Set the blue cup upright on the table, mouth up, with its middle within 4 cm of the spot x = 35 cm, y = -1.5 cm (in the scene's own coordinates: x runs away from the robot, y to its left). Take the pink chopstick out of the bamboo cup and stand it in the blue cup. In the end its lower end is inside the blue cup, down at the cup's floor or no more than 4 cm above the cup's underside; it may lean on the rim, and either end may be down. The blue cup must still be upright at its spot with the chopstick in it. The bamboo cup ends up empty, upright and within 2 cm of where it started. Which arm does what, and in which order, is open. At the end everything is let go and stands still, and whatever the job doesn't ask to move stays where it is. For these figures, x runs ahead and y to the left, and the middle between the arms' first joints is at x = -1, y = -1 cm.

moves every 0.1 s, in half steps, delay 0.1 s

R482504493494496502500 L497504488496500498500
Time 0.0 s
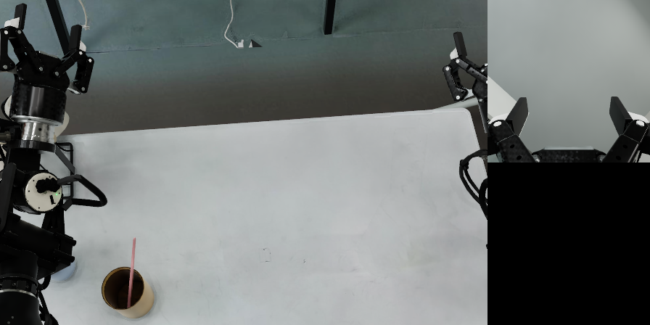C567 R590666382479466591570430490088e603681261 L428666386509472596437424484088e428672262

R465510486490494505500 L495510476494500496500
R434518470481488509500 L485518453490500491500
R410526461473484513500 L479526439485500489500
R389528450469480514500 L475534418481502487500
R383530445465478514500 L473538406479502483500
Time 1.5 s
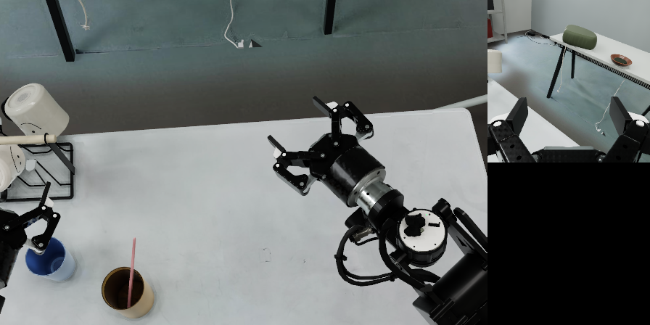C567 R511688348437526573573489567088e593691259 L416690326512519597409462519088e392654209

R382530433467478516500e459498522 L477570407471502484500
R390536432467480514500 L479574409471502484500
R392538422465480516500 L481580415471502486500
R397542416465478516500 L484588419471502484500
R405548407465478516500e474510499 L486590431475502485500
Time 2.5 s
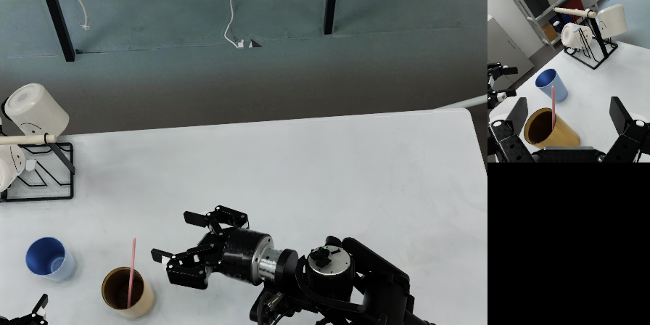C567 R467709307411535530544547577088e578698258 L411727294525550583404499529088e392644201

R488512471494496504500e515488511 L502518500
R502506496 L500504502
R502496504
hold
hold
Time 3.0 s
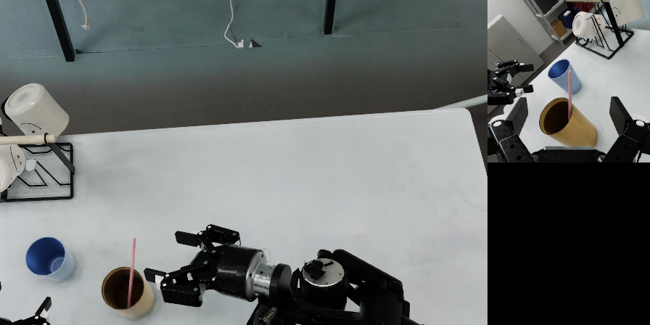C567 R466710303410534527542550576088e578698258 L411729294526550582405500530088e392649201

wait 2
R492506504500500500460 L503510512
R482510505500500500460 L507520522
R470514504500500500460 L514528541
R462514506500500500476e478476529 L517534553
R464512506500500500488e482472531 L519530553
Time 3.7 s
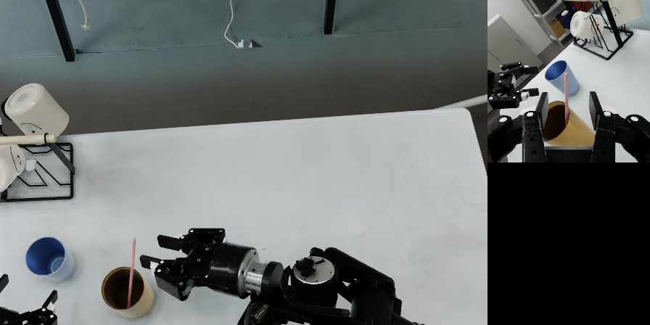C567 R461713304410534527542551575040e575697260 L412736300525552582405500530088e393657202

R473512511504498498495 L517524547
R476510507 L514520537
R478508503 L510518531
R480504501 L509514525
R482506501e489482515 L507512520
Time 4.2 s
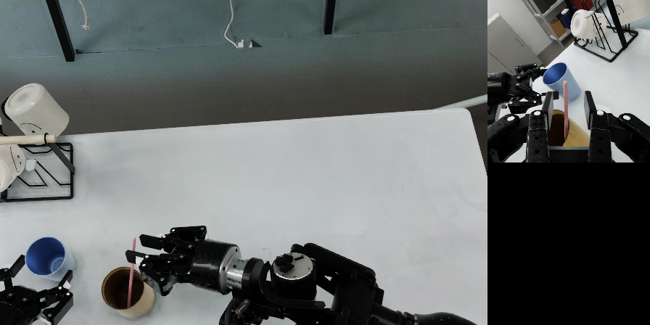C567 R456716307410534527542549576037e571693264 L415742309526551582405500530088e395668206

R486504499e493480518 L505508514
R490504503 L505508512
R496502506 L504504506
R496500498 L502502504
R496500496
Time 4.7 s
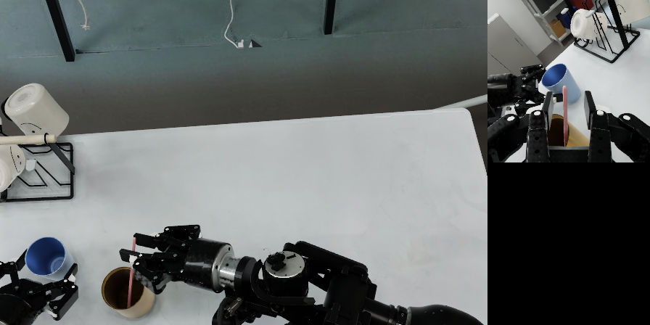C567 R454717307410534527542549576037e569691266 L416743311526550582405500530088e396671208

R496500498
hold
hold
hold
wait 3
R500500500500500500463 L500500500502498500460
